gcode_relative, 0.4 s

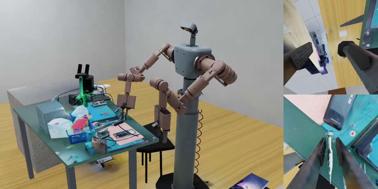R 506 -113 22, 25 32 -91, 79 -61 0, 21. L 422 417 119, 0 -1 -100, 0 -100 1, 82. Camera 982 1617 873, -32 -88 -34, -94 34 0

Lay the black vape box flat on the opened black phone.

T1 G91 G1 X-1.5 Y-0.8 Z12.9 A0.4 B-0.4 C-0.9 S22.2
